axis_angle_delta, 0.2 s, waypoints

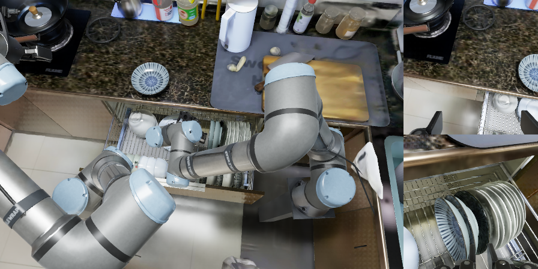R 296 -10 -34, 32 -57 -76, -58 -75 33, 17. L 372 489 415, 47 2 -88, 2 -100 -1, 88. Camera -141 21 1050, 37 -2 -93, -4 -100 1

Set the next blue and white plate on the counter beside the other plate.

right position: 0.5 0.4 -7.0; rotation: -0.99 0.15 0.00 17.3
